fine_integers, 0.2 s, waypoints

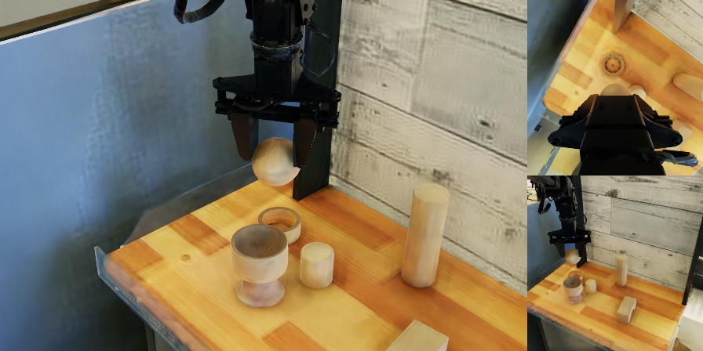R 356 224 118, 7 5 -100, 58 -81 0, 38. Camera 31 -148 416, 53 64 -55, 77 -64 0
35557,22448,11847,-29651,-9504,-1279,3780

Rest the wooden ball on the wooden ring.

36306,23512,10505,-29568,-9623,-1411,2722
